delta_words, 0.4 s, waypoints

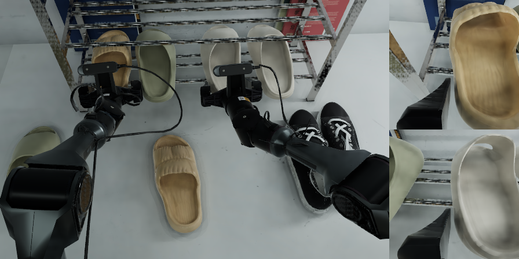R 83 682 563, -11 45 89, 99 -1 12, 98. L -210 685 556, -14 55 82, 99 1 16, 98. Camera 777, 0 85 53, 100 0 0

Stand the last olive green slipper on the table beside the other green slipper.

R left 2 down 6 tipaway 0 open 1 L left 1 down 3 tipaway 0 open 2
